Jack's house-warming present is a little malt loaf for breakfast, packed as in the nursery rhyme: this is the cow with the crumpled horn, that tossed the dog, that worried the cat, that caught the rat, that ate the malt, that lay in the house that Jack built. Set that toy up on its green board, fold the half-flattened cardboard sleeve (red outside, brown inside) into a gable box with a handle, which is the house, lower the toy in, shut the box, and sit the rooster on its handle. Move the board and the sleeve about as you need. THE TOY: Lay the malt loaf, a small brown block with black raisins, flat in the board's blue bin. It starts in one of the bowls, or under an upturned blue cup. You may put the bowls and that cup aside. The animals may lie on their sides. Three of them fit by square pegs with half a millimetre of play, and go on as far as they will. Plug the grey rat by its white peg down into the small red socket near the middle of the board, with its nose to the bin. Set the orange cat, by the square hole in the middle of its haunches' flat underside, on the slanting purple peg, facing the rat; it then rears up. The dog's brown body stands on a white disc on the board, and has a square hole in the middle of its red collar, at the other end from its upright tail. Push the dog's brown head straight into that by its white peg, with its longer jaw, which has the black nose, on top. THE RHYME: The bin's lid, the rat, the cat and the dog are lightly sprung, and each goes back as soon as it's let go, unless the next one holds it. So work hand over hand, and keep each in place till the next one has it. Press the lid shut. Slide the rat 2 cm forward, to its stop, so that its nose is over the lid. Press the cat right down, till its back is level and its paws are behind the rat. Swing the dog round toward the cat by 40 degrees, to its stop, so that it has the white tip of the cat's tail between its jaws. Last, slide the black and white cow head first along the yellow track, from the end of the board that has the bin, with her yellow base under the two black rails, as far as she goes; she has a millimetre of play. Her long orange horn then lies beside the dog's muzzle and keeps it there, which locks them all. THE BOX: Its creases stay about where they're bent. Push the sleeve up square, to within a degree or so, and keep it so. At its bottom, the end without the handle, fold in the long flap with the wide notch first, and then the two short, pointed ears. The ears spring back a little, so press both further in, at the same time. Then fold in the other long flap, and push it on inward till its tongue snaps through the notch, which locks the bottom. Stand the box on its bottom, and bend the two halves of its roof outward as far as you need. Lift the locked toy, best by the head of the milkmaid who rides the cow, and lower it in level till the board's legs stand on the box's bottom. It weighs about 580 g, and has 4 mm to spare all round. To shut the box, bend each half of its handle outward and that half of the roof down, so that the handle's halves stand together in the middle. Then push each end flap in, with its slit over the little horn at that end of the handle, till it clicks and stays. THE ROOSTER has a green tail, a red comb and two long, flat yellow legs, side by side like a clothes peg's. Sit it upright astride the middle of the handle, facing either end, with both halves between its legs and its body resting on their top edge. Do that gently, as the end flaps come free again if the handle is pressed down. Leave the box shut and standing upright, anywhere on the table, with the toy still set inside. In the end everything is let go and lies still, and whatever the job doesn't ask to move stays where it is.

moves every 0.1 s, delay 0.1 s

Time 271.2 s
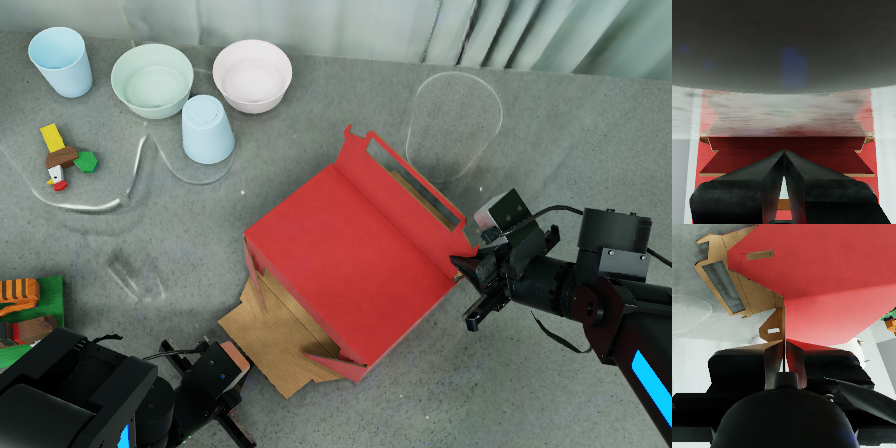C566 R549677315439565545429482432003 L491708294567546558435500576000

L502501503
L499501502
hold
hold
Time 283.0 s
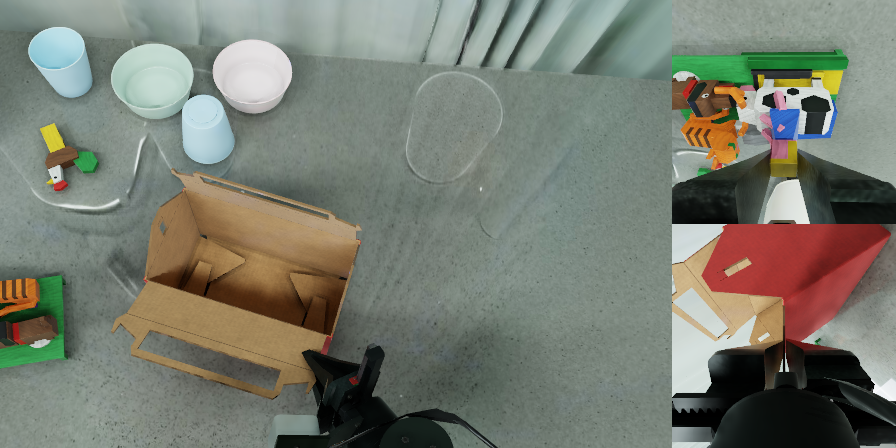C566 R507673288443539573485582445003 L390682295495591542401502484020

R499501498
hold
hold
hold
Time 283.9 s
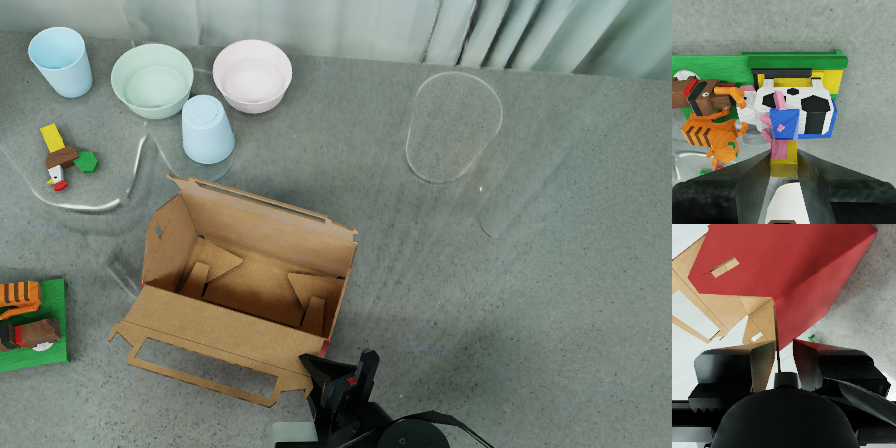C566 R506675285441541569487580442018 L391681294496592539401503484020

R526493501504503500500 L504445515504505502490
R535492499504503500500 L513444522504509502490
R530473501504503499500 L523448526503513501490
R520453505504502499500 L528451527502515500490
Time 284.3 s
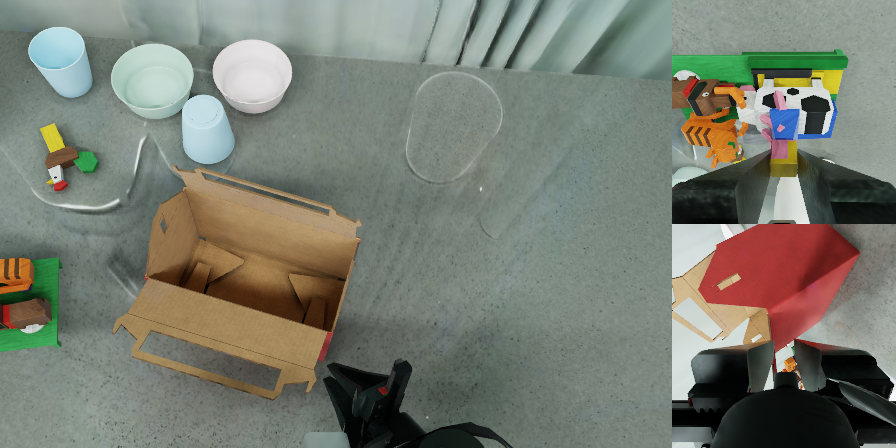C566 R515674283441542569486579441020 L394664299498592540401502490020

R507445522498502499500 L528453529502515500490
R499450535491503497500 L528455529502515500490
R497453544485503497500 L529455529503515499490
R498457547482504498500 L530455529503515499490
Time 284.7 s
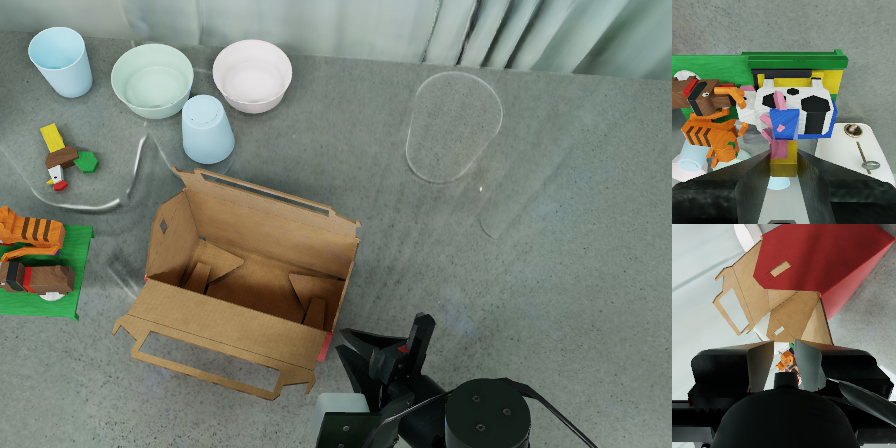C566 R515656290441548565487574434020 L404649311505592539400502508020

R503459548479505499500 L532456528502514499490
R507460546476505500500 L533457527502514499490
R514463540474506502500 L540465516502511499490
R517467533473506503500 L546473506502509498490
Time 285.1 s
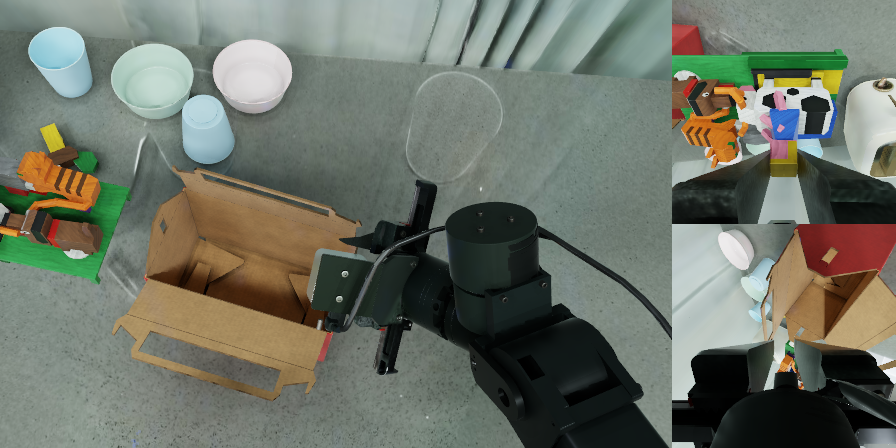C566 R515642307443565550484550415020 L416635323511591539403502525020

R522479522472507504500 L549482494501505498490
R524487516473507505500 L549488490
R517495508484505503500 L546489487
R509498503495502500500 L545485489505498501490
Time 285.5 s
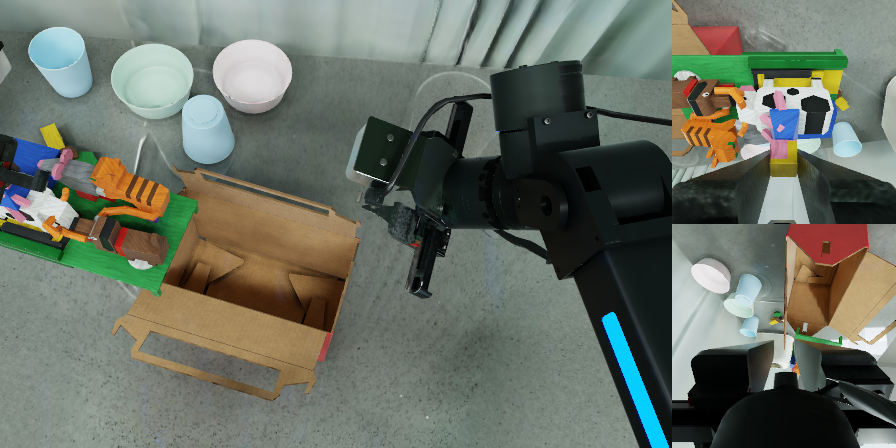C566 R521636314440576526473511404020 L438633320516593534405504532020

R503495503 L546485491506498500490
R503493507505501499500 L546486491505498500490
R503494508505501498500 L541488492505498499490
R504494508505501498500 L537489493505498499490
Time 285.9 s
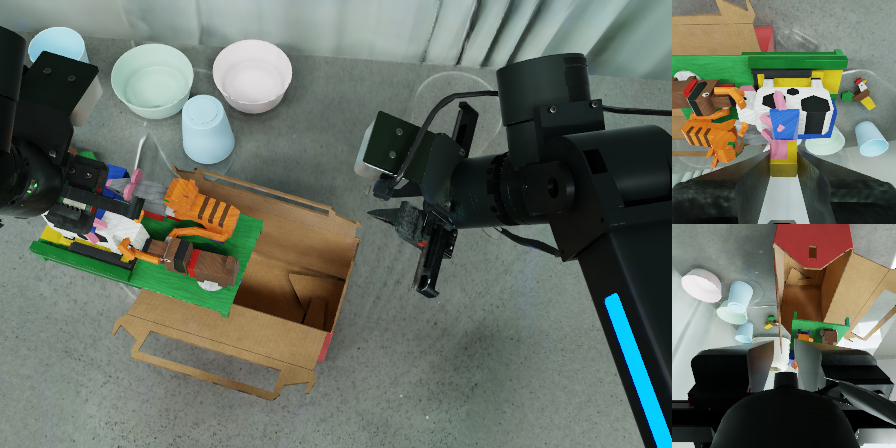C566 R521636313440576524473509404020 L454633315515593534405503532020

R504496507505500498500 L530489496505498500490
R503499505503500498500 L527489498506498500490
R503499504 L525490499506498499490
R502499502 L524491500505498499490
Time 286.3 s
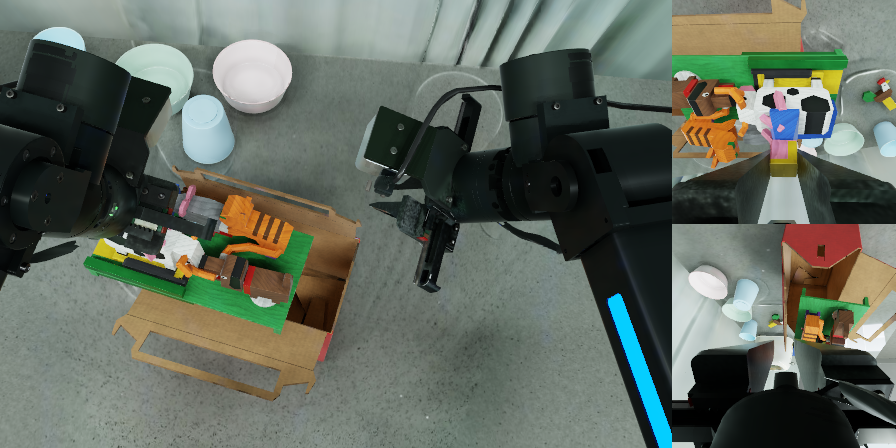C566 R522634314441576527473513405020 L467634312514593534405503532020

L524491500505498499490
L524492501505498499490
L514491503505498499490
L505490505505498499490
